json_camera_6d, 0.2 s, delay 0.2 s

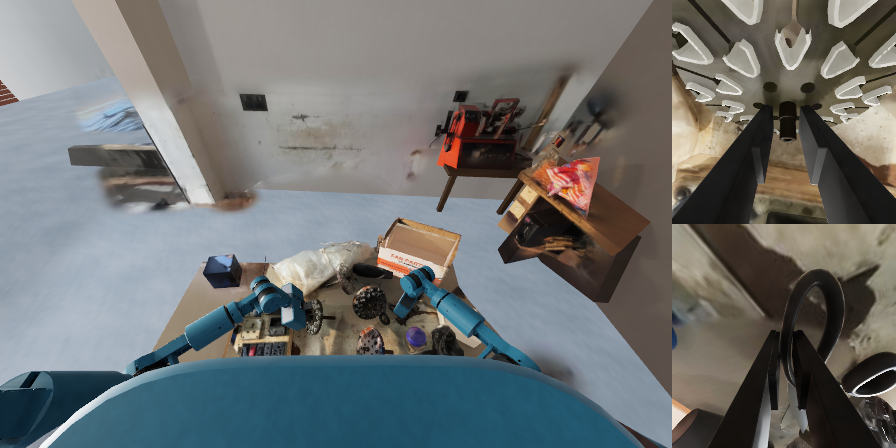R 280 366 944, -7 67 74, -62 55 -56, 9. L -109 363 863, 40 60 69, 19 68 -71, 20. Base. Camera 936, 0 -72 -70
{"right": {"position": [0.280, 0.366, 0.944], "rotation": [0.784, 0.494, -0.374, -0.616, 0.552, -0.562], "gripper": 0.009}, "left": {"position": [-0.109, 0.363, 0.863], "rotation": [0.896, -0.416, -0.155, 0.194, 0.682, -0.705], "gripper": 0.020}, "base": [0.000, 0.000, 0.000]}

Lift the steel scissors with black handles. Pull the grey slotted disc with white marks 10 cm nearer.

{"right": {"position": [0.280, 0.363, 0.943], "rotation": [0.784, 0.496, -0.373, -0.616, 0.554, -0.560], "gripper": 0.000}, "left": {"position": [-0.109, 0.364, 0.862], "rotation": [0.899, -0.411, -0.155, 0.191, 0.683, -0.705], "gripper": 0.000}, "base": [0.000, 0.000, 0.001]}
